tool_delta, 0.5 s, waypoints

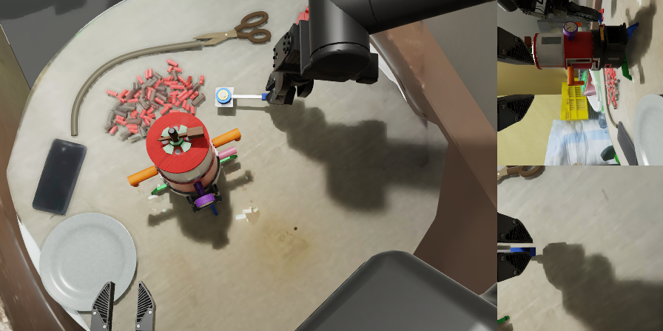R 48 945 347, -22 97 9, -3 8 -100, 12. L -181 792 -12, -1 15 99, -100 -3 -1, 40. Camera 1005, 0 98 22, 100 0 0

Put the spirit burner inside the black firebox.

R490583454526513557488 L500500500500500500501
